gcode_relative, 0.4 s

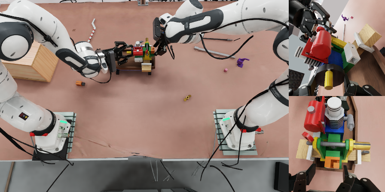R 405 -68 176, 0 44 -90, 100 -2 0, 58. L 417 74 160, 39 -90 -22, -50 -1 -86, 56. Camera -225 8 1027, 37 -1 -93, -2 -100 0

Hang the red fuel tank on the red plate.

T1 G91 G1 X0.4 Y0.5 Z0.1 A0.0 B0.0 C0.0 S58.1
T2 G91 G1 X0.0 Y0.0 Z0.0 A0.0 B0.0 C0.0 S16.4
